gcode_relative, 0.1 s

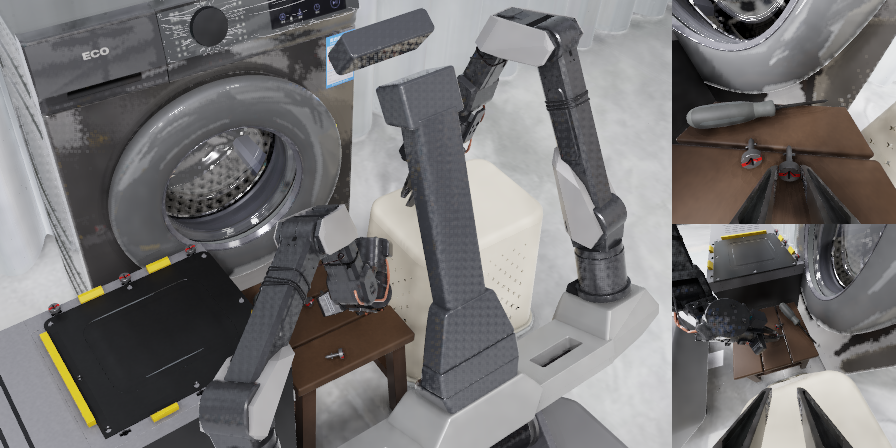R 313 -200 466, 14 44 -88, 95 -31 0, 19. L 331 -32 272, 72 3 -69, 3 -100 -1, 17. Camera -581 575 1467, 61 -42 -67, -56 -83 0

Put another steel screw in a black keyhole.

T2 G91 G1 X1.2 Y0.7 Z13.2 A0.0 B0.2 C0.0 S0.0
